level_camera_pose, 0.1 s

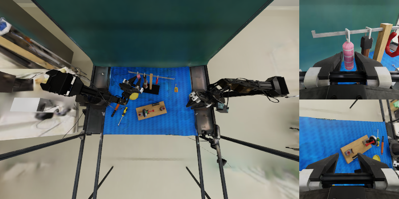R 261 533 59, -54 69 -48, -83 -51 20, 44. L -81 573 281, 47 0 88, 88 0 -47, 23. Camera 802, 0 98 20, 100 0 0
R565633265446569452417449520044 L480643320547500588588500453023

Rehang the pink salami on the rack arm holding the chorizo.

R565633265446569452417449520045 L479643320547500588588502453010
